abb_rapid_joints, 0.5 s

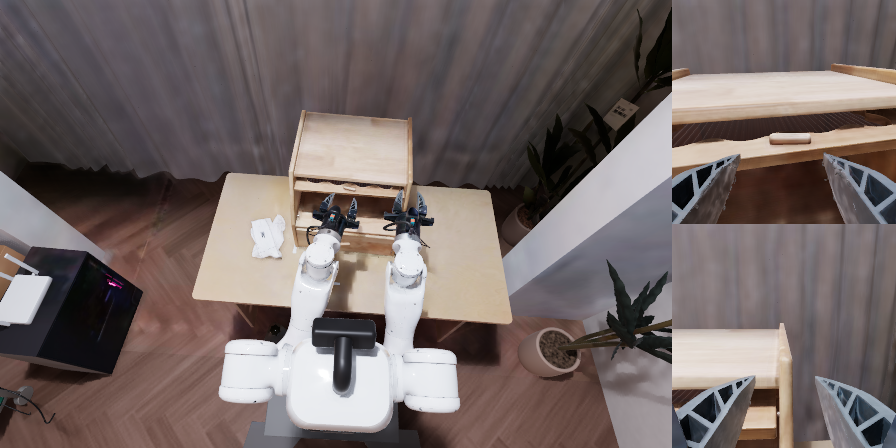R joints -82 -95 87 -128 -6 46 -4, 535 -199 382, 100 -7 0, -7 -100 0, 46. L joints 81 -101 -69 -120 10 52 1, 535 6 343, 96 -24 -16, -25 -97 0, 61. Camera -98 14 1286, 50 1 -87, 4 -100 1
T_ROB_R: MoveAbsJ [-82.0,-94.6,86.8,-128.4,-6.4,46.1,-3.7], vmax, fine, tool0;
T_ROB_R: g_MoveTo 46.1;
T_ROB_L: MoveAbsJ [80.5,-101.3,-69.3,-120.2,9.7,51.9,1.2], vmax, fine, tool0;
T_ROB_L: g_MoveTo 60.8;

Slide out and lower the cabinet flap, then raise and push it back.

T_ROB_R: MoveAbsJ [-76.0,-94.4,88.3,-123.3,-6.0,48.4,-2.5], vmax, fine, tool0;
T_ROB_R: g_MoveTo 45.7;
T_ROB_L: MoveAbsJ [76.6,-102.8,-69.4,-116.1,9.4,53.2,2.2], vmax, fine, tool0;
T_ROB_L: g_MoveTo 60.4;
